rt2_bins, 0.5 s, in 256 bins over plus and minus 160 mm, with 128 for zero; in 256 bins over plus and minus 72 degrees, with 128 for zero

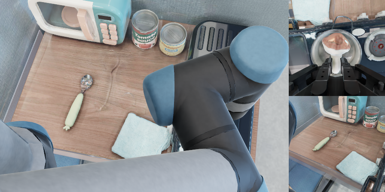R 311 -254 92, 0 0 -100, 99 -11 -1, 15. Camera 72 -146 758, 37 7 -93, 19 -98 0

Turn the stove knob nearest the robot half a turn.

0 135 159 164 122 128 131 149
